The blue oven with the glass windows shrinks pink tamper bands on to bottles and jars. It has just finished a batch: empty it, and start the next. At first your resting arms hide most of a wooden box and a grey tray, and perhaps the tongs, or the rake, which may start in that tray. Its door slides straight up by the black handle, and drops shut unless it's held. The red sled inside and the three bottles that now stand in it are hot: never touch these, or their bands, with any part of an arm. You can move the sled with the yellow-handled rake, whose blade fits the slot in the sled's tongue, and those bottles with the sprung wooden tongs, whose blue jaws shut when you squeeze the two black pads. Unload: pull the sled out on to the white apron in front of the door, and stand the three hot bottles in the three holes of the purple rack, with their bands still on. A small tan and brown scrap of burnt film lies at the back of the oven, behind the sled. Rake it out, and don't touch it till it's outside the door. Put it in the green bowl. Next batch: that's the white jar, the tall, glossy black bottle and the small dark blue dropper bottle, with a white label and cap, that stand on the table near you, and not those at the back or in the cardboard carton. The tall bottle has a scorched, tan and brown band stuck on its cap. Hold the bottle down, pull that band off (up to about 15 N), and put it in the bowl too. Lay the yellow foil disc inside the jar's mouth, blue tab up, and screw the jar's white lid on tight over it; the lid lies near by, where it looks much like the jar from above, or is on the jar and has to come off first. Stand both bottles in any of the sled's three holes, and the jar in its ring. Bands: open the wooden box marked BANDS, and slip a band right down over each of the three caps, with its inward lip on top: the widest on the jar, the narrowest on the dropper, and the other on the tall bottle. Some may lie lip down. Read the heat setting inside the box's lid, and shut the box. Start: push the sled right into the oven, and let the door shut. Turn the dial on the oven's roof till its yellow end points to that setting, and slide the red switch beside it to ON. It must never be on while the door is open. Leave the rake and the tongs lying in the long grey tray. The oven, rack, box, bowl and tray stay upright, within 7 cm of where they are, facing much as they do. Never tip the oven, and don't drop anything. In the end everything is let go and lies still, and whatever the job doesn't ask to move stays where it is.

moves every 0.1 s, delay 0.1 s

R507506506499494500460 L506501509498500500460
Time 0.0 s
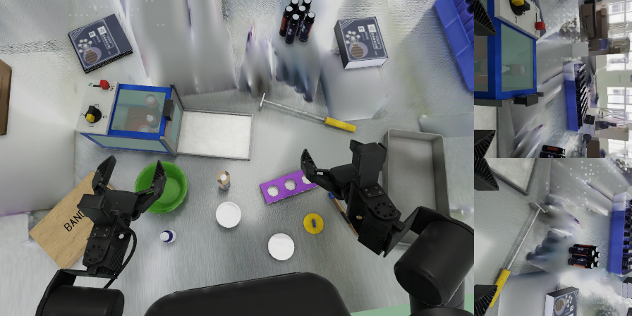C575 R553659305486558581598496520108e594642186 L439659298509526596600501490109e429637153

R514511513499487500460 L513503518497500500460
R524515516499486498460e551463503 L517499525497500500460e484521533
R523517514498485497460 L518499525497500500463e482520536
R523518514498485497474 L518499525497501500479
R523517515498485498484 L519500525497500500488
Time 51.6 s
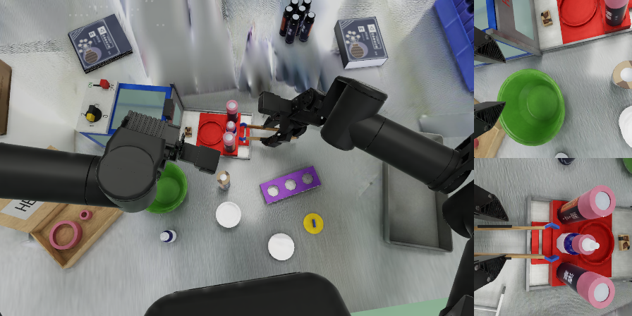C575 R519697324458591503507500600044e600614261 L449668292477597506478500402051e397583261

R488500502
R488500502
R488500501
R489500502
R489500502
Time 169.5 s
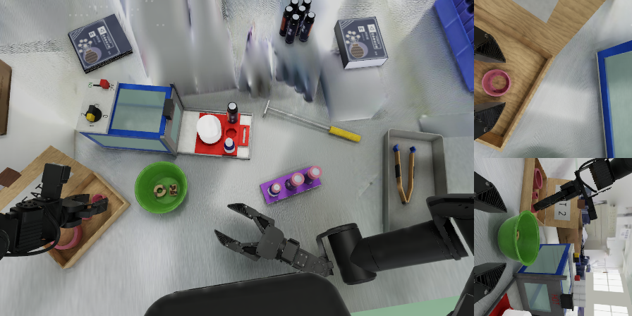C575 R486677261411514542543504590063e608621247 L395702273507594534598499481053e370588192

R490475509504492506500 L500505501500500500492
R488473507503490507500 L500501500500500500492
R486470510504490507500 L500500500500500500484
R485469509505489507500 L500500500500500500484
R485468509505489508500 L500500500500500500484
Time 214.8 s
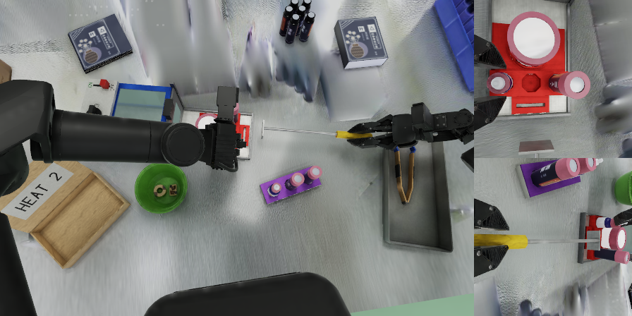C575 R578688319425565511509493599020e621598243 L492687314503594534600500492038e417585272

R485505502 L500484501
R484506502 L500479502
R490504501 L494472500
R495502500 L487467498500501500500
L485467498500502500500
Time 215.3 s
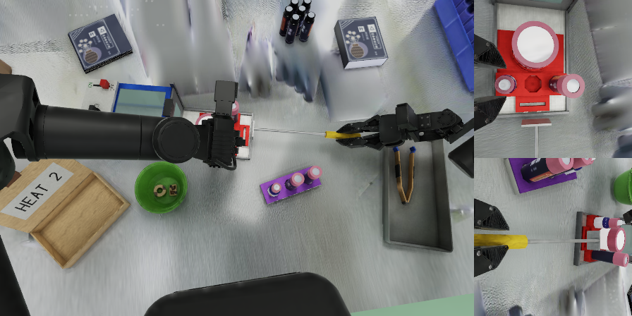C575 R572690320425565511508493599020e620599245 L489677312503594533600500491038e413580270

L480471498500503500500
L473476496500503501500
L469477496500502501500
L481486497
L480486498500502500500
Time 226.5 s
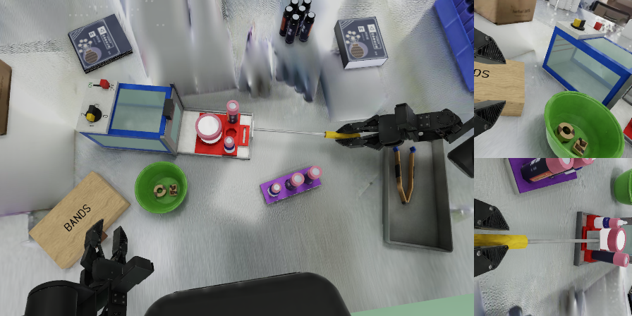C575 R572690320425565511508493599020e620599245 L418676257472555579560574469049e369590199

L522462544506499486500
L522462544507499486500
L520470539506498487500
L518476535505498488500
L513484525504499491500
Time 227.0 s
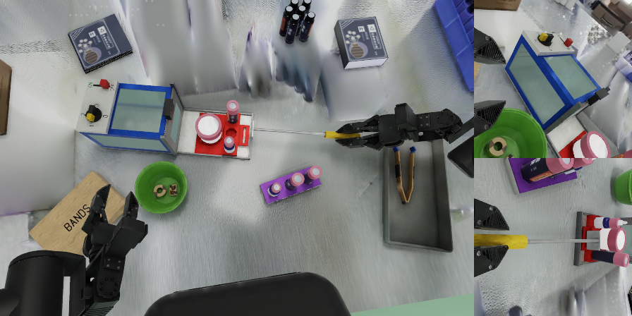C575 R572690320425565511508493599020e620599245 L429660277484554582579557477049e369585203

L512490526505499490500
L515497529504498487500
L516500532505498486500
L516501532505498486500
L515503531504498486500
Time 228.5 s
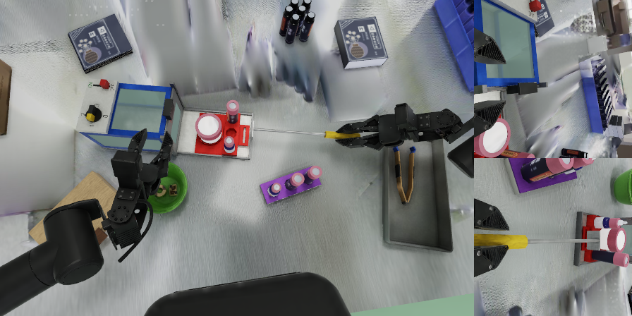C575 R572690320425565511508493599020e620599245 L448660311505541591599510490049e377616203

L504503509501499495500
L504502508501500496500
L504500508501500497500
L504501507501499497500
L504501507501499497500
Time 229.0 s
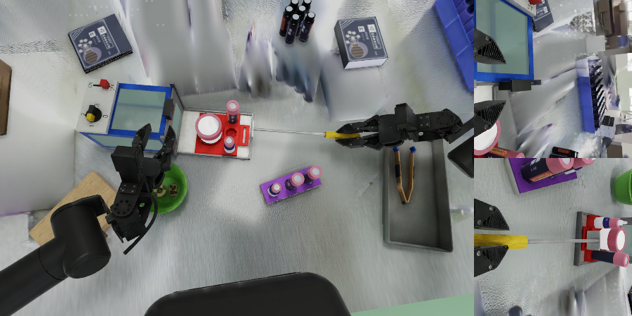C575 R572690320425565511508493599020e620599245 L449661315507538592600503491049e380621202

L504502505500500497500
L502500503
hold
hold
hold
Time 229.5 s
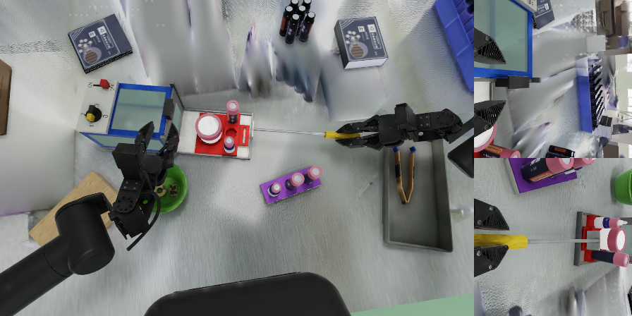C575 R572690320425565511508493599020e620599245 L451661317508538592600500492049e382624204

R496506500 L501505515
R492513500500499499490 L502510529
R493511499 L502508524
R495506499 L501505517
R496504501 L502506515
R494505500 L502506514
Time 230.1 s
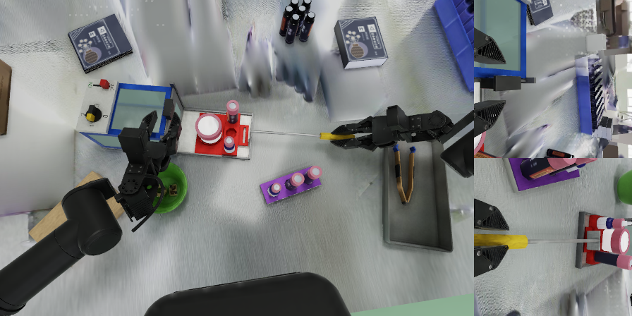C575 R569693320426566510507493599020e619600247 L451665326508538592600500492049e386629207

R494505500 L502505513
R494504499 L501505511
R493504499 L501504509
R495505498 L501503505500499500460
R497505497 L501501502500499500460e504505499
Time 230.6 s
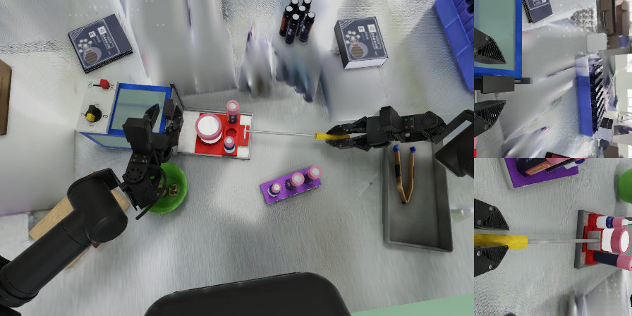C575 R566695320426566510507493599020e618601247 L452667332507537592600500492041e389632210

R499505496 L501501500500500500460
R500504495 L499501500500500500479
R501506497 L499501500500500500480
R501508499 L499500500500500500480
R501507499 L499500500500500500480
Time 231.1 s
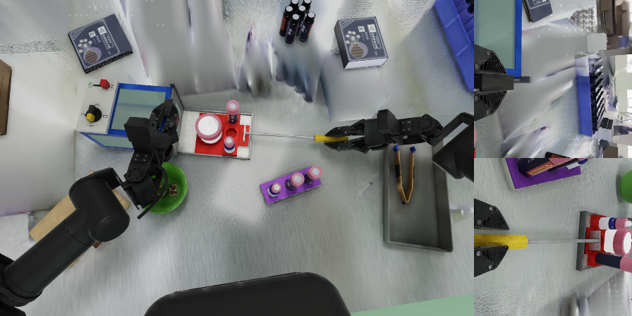C575 R566698320426566511508493599020e617602248 L452667332507537592600500492021e389632211

R501503499
L499486500
L499470500
L500473500
L500472500
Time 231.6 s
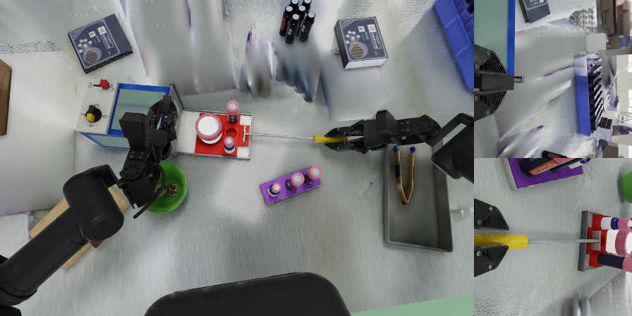C575 R566698319426566510507493599020e617603248 L452661332508538592600499492021e388631212

L500466500
L500471501
L500473501
L500471501
L500470501
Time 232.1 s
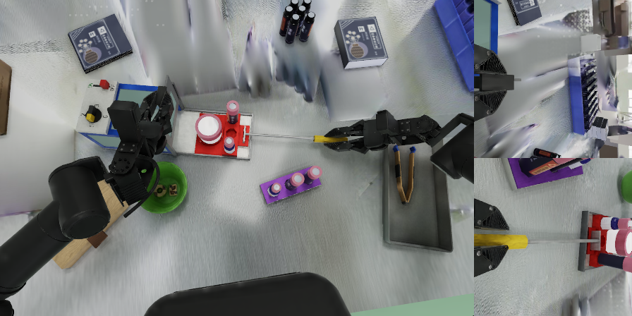C575 R566698319425566510507493599020e617603248 L452649332508538592600499492021e386628214

L500481501e501500503
L500484501e502502503
L499484501
L499484501
L500486501
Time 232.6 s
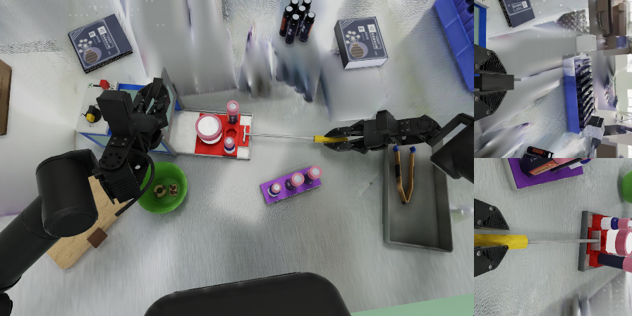C575 R566698319425566510507493599020e617603248 L452641331508538592600500492021e385626216

L500488501
L500489501
L500489501
L500489501
L500489501
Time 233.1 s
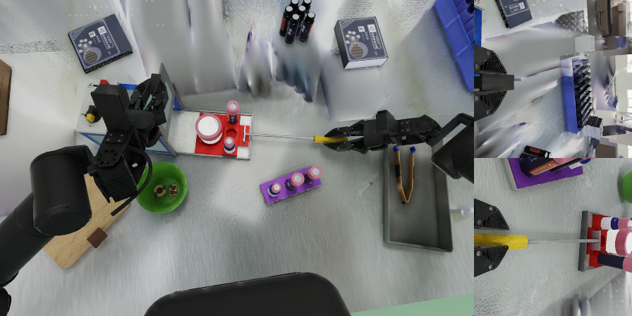C575 R566698319425566510507493599020e617603248 L452636331507538592600500492021e385625218

L499492501
L499495501
L500496501
L500497501
L499497501
L499497501
L500497501
L500497501
L499497501
L499497501
L500497501
L500497501
L499497501
R493501501498501499490 L499497501
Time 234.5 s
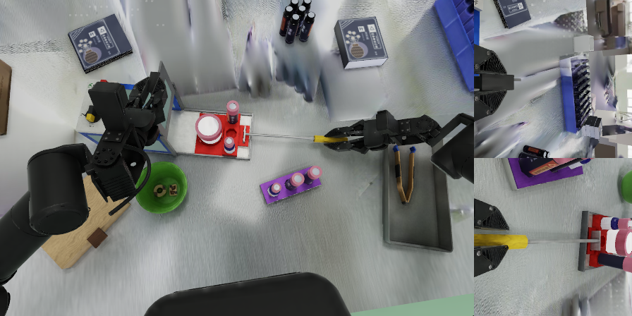C575 R566698319425566510507493599020e617603248 L452635331508538592600500492021e385625219

R486501502495501498490 L500497501
R480499504495500499490 L500497501
R476496506497500500490 L499497501
R471496505499500500490 L499497501
R468496505500499500490 L500497501
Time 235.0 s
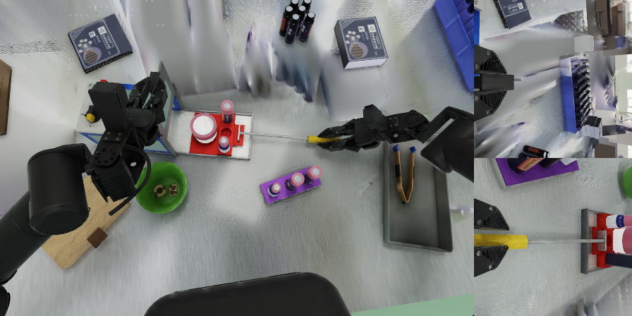C575 R560700320428569507509500600020e616602250 L452635331508538592600500492021e385625219

R463496505500499499490 L500497501
R459496505 L499497501
R469495504 L499497501
R473495503501499500490 L500497501
R474496504 L500497501
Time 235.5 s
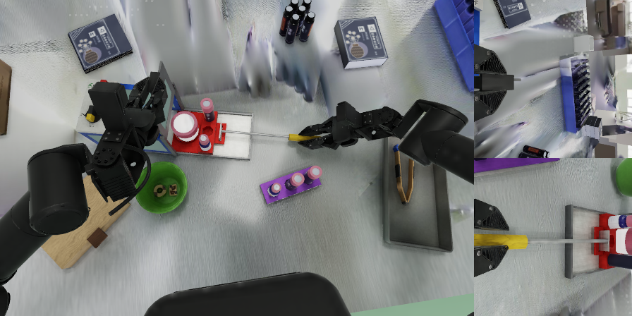C575 R546700321430571506509500600020e614600254 L452635331508538592600500492021e385625219

R467495504500499500490 L499497501
R467495504 L499497501
R467495505501499500490e493505506 L500497501
R467495504501500499490e493506506 L500497501
R466495503 L499497501
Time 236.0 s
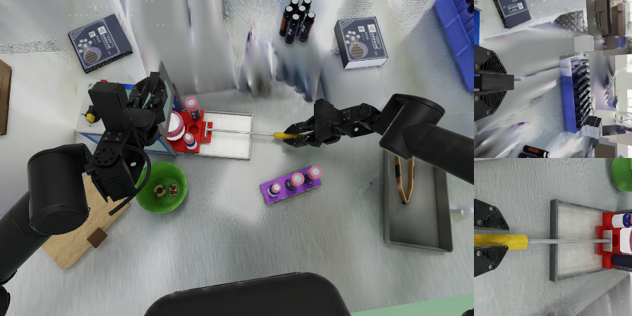C575 R534700323433574506509500600020e611601257 L452635331508538592600500492021e385625219

R467496503500499500490 L499497501
R468496504 L500497501
R467495504500499500490 L500497501
R467495503 L499497501
R467495504501499500490 L499497501
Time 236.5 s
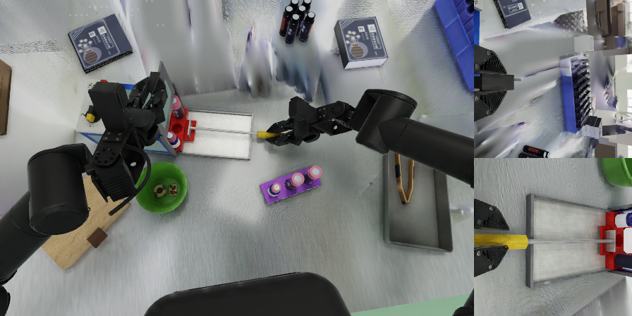C575 R520701324434575505509500600020e605602262 L452635331508538592600500492021e385625219

R468495504501500499490 L500497501
R468495503 L500497501
R472495503 L499497501
R477495502500499500490 L499497501
R480495503 L500497501
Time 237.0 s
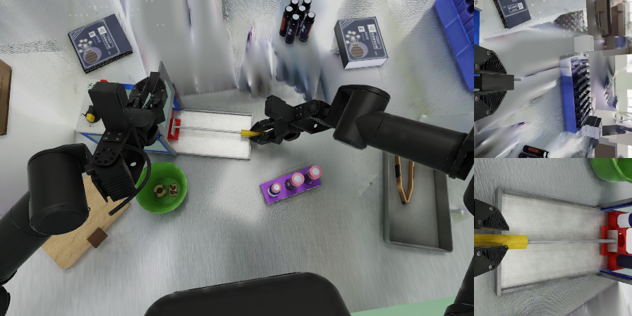C575 R508701325436577505509500600020e599603267 L452635331508538592600500492021e385625219

R481495503e491506504 L500497501
R488488502e499502500 L499497501
R494481500 L499497501
R501474500 L500497501
R506470501 L500497501
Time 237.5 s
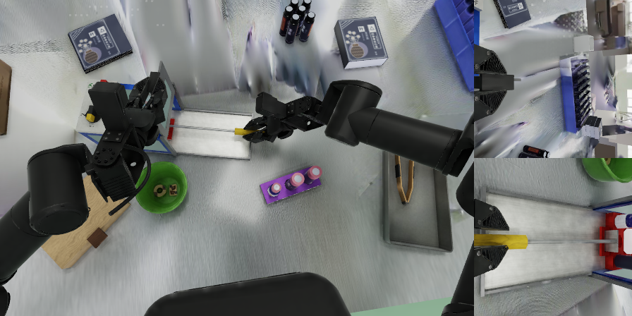C575 R504697325437577505508500600020e599603267 L452635331508538592600500492021e385625219

R522468501 L499497501
R535467499 L499497501
R542467500 L500497501
R542467499 L500497501
R524479500 L499497501
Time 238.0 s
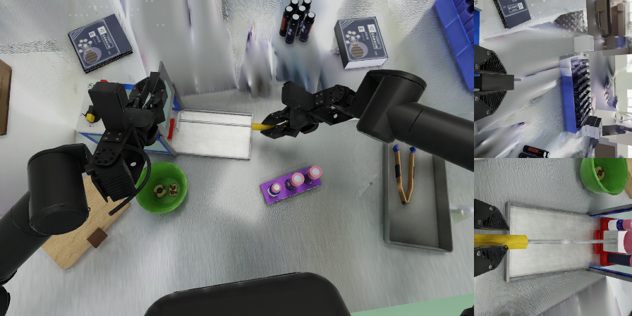C575 R519683323436577504508501600020e609595261 L452635331508538592600500492021e385625219

R507491502e506500493 L499497501
R497496500 L500497501
R497497500 L500497501
R499498501 L499497501
R498498501 L499497501
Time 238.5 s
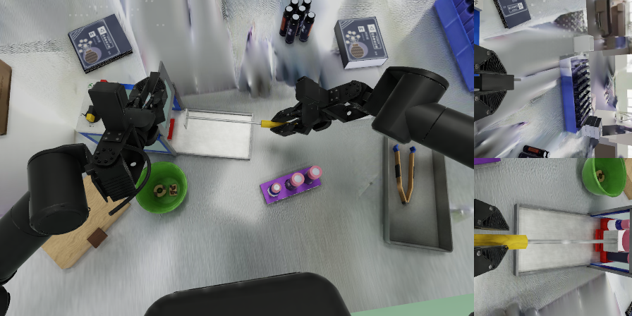C575 R523680324436577505508500600020e614593256 L452635331508538592600500492021e385625218

R498497501 L500497501
R498497501 L500497501
R498497501 L499497501
R498497501 L499497501
R498497501 L500497501
R499498501 L500497501
L499497501
L499497501
L500497501
R514498498500505500490 L500512501
R529498495500510500490 L499527501
R535499493500512500490 L499534500
R534499492500512500490 L499536500
